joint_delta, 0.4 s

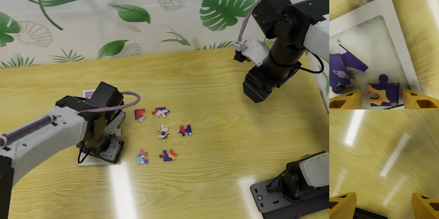R joints 4 82 65 -74 0 -21, 233 -293 142, 0 0 -100, 43 -90 -1, 55. L joints -41 103 57 -44 1 -7, 222 116 15, -1 -1 -100, -56 -83 1, 41. Camera -14 23 753, 38 -11 -92, -28 -96 0

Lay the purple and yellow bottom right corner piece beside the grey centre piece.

R500500500500500500501 L497501498502501497485
